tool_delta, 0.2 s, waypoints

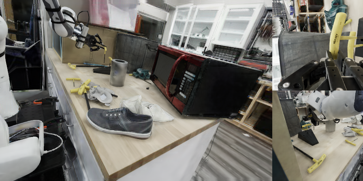R -218 118 1019, 88 28 38, -27 96 -9, 14. Camera 313, 7 38 92, 98 -19 0

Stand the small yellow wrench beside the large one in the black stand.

R456527540498489484486
